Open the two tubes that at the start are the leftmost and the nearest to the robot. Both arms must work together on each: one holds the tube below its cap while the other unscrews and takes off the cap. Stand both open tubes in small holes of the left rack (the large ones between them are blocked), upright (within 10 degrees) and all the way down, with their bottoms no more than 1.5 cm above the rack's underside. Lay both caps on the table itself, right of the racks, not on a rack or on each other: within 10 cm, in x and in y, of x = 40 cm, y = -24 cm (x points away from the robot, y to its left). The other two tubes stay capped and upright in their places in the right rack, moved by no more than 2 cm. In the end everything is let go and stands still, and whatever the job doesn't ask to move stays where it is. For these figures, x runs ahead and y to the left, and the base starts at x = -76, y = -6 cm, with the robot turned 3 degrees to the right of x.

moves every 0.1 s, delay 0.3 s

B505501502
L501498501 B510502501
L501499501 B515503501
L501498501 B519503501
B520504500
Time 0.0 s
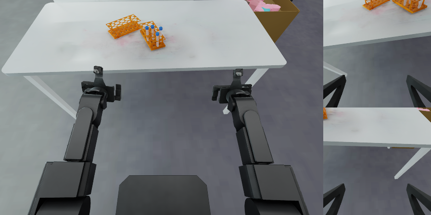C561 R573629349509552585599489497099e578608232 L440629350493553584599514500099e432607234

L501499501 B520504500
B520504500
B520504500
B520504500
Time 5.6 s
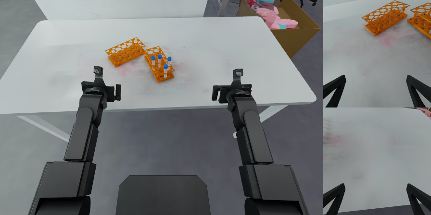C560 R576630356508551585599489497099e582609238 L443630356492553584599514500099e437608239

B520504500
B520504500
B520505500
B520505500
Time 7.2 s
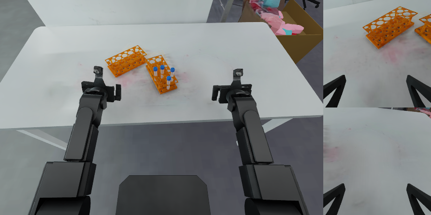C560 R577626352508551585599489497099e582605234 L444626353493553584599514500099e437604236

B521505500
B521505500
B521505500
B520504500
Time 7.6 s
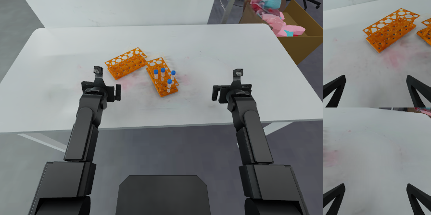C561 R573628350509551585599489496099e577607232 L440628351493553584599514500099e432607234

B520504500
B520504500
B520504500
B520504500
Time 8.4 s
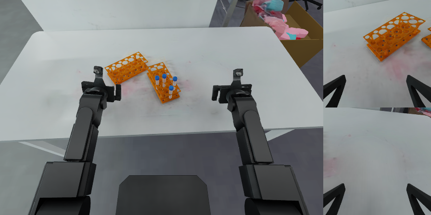C561 R571631350508551585599489497099e577609232 L438630350492553584599514501099e432609233

B521504500
B521504500
B520504500
B520505500
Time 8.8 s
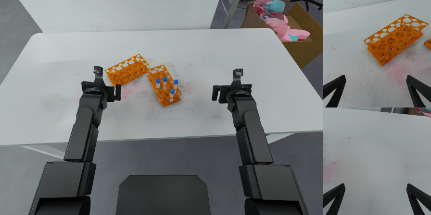C561 R573629351509551585599489497099e578608233 L440629352493553584599514500099e433607235

B520505500
B520505500
B520504500
B520504500
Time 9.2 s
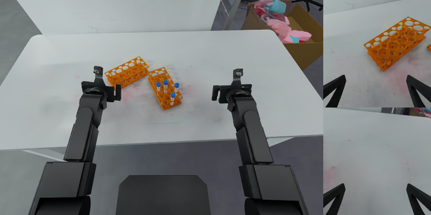C560 R574627350509551585599489496099e579606232 L441627352493553584599514499099e433605235

B520504500
B521504501
B521504500
B521505500
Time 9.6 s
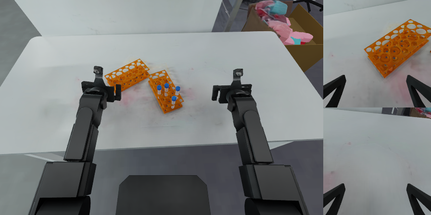C560 R570628351508551585599489497099e576606233 L437628351492553584599514500099e431606234

B520505500
B520505500
B520504500
B520504500
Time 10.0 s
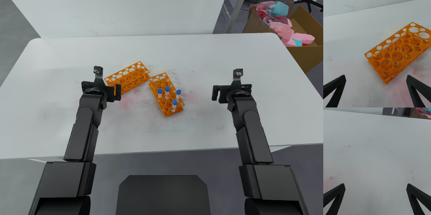C561 R573628348509551585599489496099e577607230 L440628350493553584599514500099e432606232

B520504500
B521504500
B516504500
B511503500
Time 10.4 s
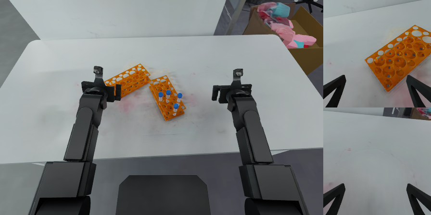C560 R572627353509551585599489497099e577606234 L439627354493553584599514500099e432606236

B506502500
hold
hold
hold
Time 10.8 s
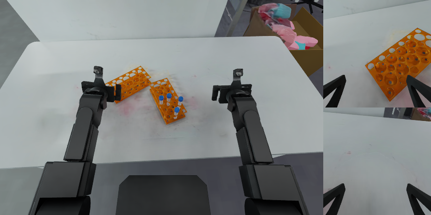C560 R576628352507551585599489499099e583606234 L443627350491553584599514502099e438606233

R497497502e500499502
R490492507501499502500e501498507
R477484514502497505500e502497515
R463473523504494507500e504495525
R454463528506492508500e505493533
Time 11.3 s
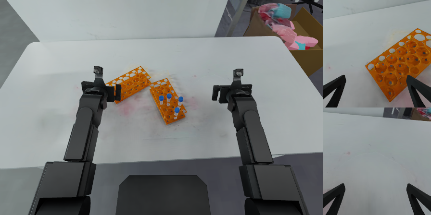C560 R576628352507552585599489498099e583606235 L443627350491553584599514502099e438606233

R447459528505491509500e507490538
R440457525503489509500e508487542
R432453522503487509500e508483546
R428452516501486509500e507480549
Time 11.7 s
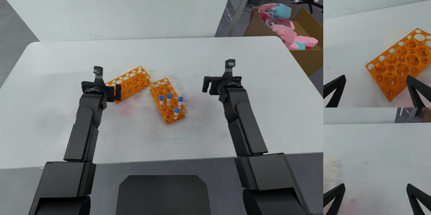C560 R561621359495550586600502504099e584604244 L443627350491553584599514502099e438606233

R425458506498484507500e507476550
R426463498496483506500e507472550
R430472489493482503500e507468550
R437481481490482500500e506464548
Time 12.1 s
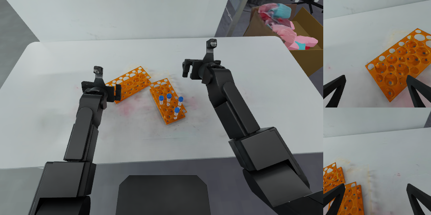C560 R534607366474550583596519519099e585598261 L443627350491553584599514502099e438606233

R445490474488483497500e505461546
R457499468487484493500e504459543
R470508464485485490500e503457540
R485515462484488487500e503456536
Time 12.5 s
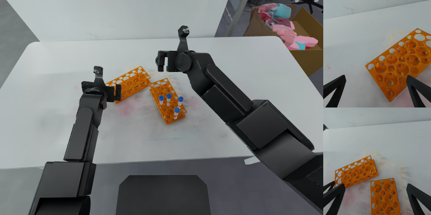C560 R504600358453562562588531537099e586584282 L443627350491553584599514502099e438606233

R499520463484491484500e502456532
R511521463484493483500e502457528
R522521466484495481500e502459524
R531519470485497481500e502461520
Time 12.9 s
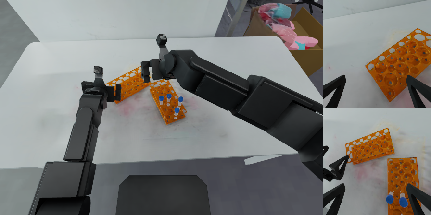C560 R496607345455581538586529542099e586570295 L443627350491553584599514502099e438606233

R535516475487499482500e502464516
R538512478489500483500e503468513
R536508481491501485500e503472510
R532504485493501487500e502477507
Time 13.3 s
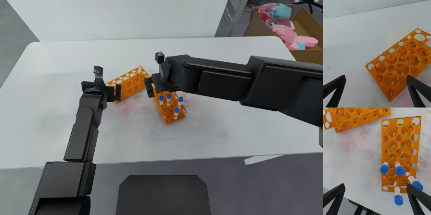C560 R507617330479597512591514538099e586554305 L443627350491553584599514502099e438606233

R524502488495500491500e502482505
R515500492497500495500e502488503
R508498496e502493501
R503497498
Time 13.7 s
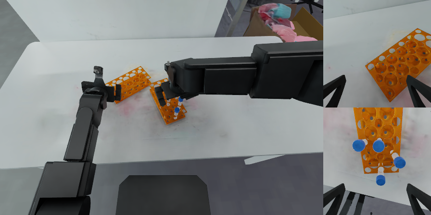C560 R518621325496600502594503535099e586546308 L443627350491553584599514502099e438606233

R502497498
R502497498
R502497498
R502497498
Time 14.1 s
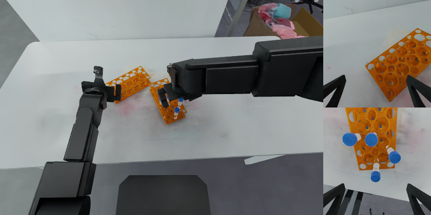C560 R520621324499600500594501534099e586544309 L443627350491553584599514502099e438606233

R502498499
hold
hold
hold
hold
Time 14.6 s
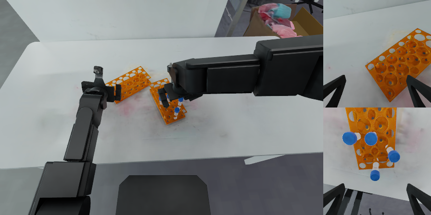C560 R521621324499600500594501535099e586543309 L443627350491553584599514502099e438606233

R500503499500500500460
R500507497500500500460
R501514494500500500465
R501518492499500500485
R502520490
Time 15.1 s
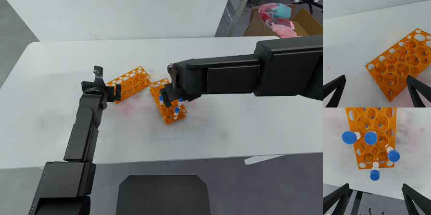C560 R521621324499600501594500535075e586544309 L443627350491553584599514502099e438606233

R502519494
R503516500
R502515501
R502512500
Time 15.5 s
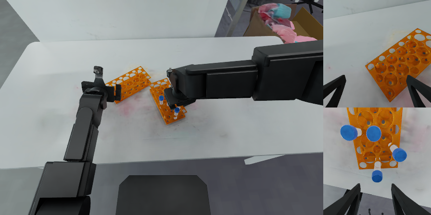C560 R520625321498600500593502536050e586546308 L443627350491553584599514502099e438606233

R501512500
R500513500
R500515499
R500514498
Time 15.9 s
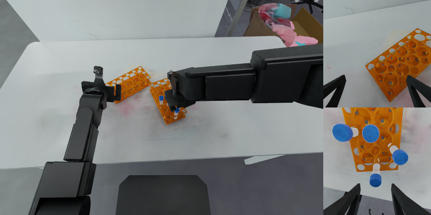C560 R521627322498600500593501535050e586548308 L443627350491553584599514502099e438606233

R499510499
R499507499
R498506499
R498506499
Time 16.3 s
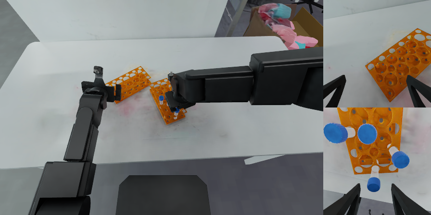C560 R521630322499600500594501535050e586549307 L443627350491553584599514502099e438606233

R498506499
R497505498
R497502499
R497500500
hold
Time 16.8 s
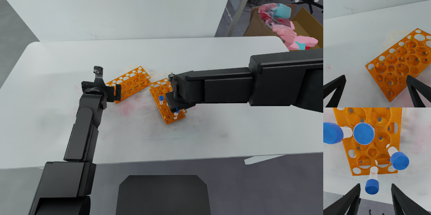C560 R522631322499600500594501534050e586550307 L443627350491553584599514502099e438606233

hold
hold
R500500500500500500460
R500500499500500500460
R500500500500500500464
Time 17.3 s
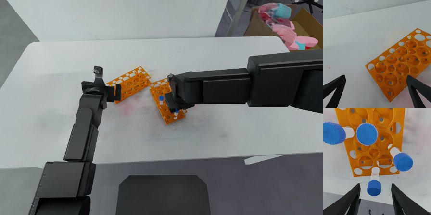C560 R521631322499600500594501535050e585550307 L443627350491553584599514502099e438606233

R500499500500500500480
R500500500500500500480
R500500500500500500480
R500497500 L507496494501501499460
